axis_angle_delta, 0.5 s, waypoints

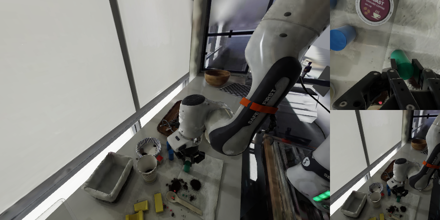R 453 156 62, 0 0 -100, -98 -22 0, 29. Camera 362 467 579, 45 -70 -56, -86 -51 -6

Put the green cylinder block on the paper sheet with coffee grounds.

position: -0.1 0.1 -0.1; gripper: 4.5
